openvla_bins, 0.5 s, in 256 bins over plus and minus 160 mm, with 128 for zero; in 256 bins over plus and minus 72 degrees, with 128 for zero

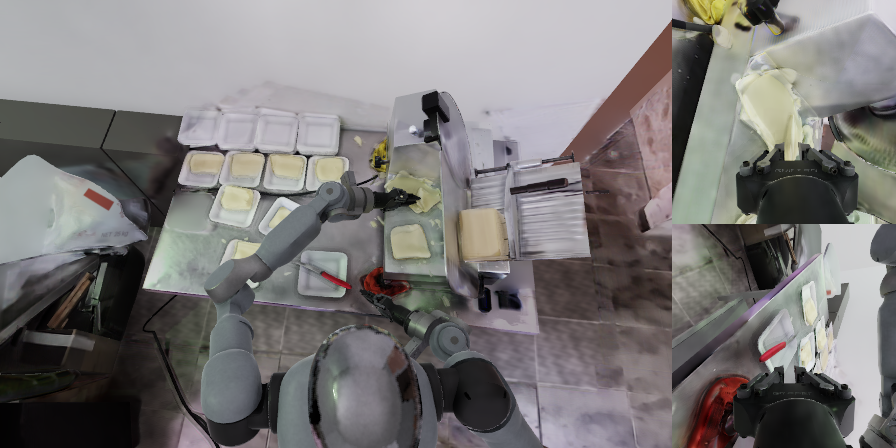R 80 202 1200, -68 -30 67, -39 -63 -67, 15. L 245 -74 1271, 86 -4 50, 43 -46 -78, 21. Camera 1306, -1 -39 -92

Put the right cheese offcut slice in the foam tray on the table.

128 128 128 128 128 128 41 135 124 125 128 128 128 17
